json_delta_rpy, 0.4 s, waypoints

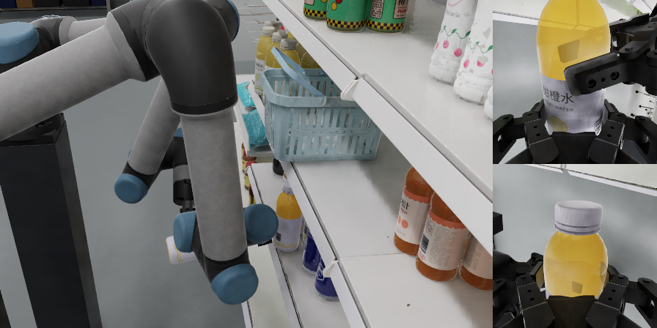R 415 141 -239, -29 72 -63, 20 -60 -77, 64. L 357 135 -245, -5 -76 -64, -2 -64 77, 62. Camera 358 -879 506, 12 88 -47, 99 -14 0

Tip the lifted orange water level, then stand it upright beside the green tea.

{"right": {"position": {"x": 21.9, "y": 3.9, "z": 24.7}, "rotation": {"roll": 3.8, "pitch": -25.2, "yaw": -0.8}, "grip": 0.28}, "left": {"position": {"x": 29.3, "y": 4.1, "z": -1.1}, "rotation": {"roll": 3.9, "pitch": -24.9, "yaw": -0.8}, "grip": 0.26}}
